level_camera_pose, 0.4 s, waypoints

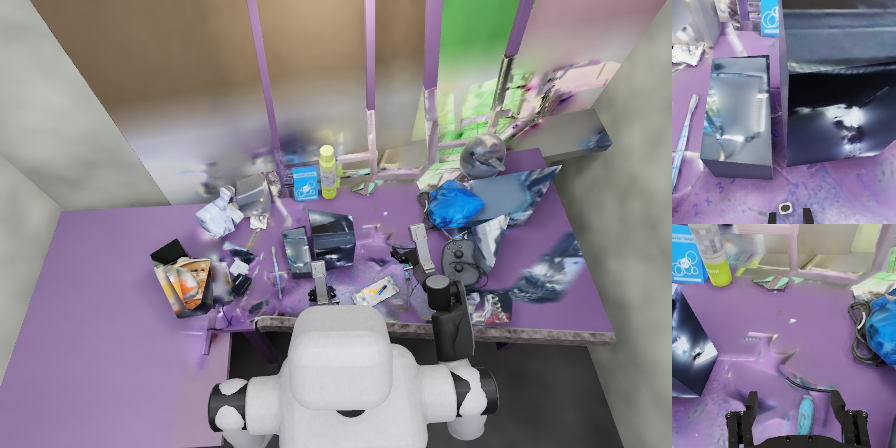R 204 1123 563, -17 59 79, 98 -1 22, 70. L -71 1248 480, -11 70 70, 99 0 16, 26. Camera 1284, -1 86 50, 100 2 0
R551781391483559579598499522070 L482812370489570570599500516026

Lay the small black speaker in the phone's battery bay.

L482812370488571569598500517026
